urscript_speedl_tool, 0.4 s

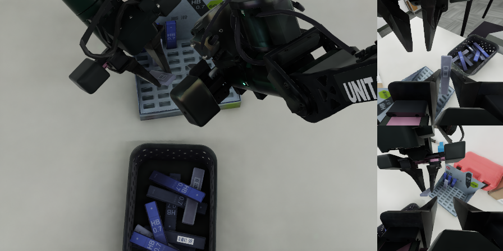R 28 632 374, -51 69 51, 69 -2 73, 33. L -37 668 372, 61 69 -39, -66 16 -74, 17. Camera 838, 1 92 40, 100 -1 0

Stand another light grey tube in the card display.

speedl(in_tool([0.010, -0.030, -0.004, 0.04, 0.08, -0.09]), a=5) # right
rq_move(149) # right
speedl(in_tool([-0.001, -0.018, 0.005, 0.03, 0.08, -0.13]), a=5) # left
rq_move(255) # left
